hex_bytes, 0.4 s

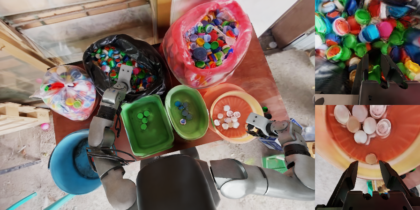R 439 678 4, -10 99 5, 56 2 83, 46. L -138 664 229, 10 83 56, 97 4 -24, 24. Camera 724, 0 99 16, 100 0 0

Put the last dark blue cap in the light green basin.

7FD7FD7FC8067F77FB6FF80E7FD7FD8067FD805CE8
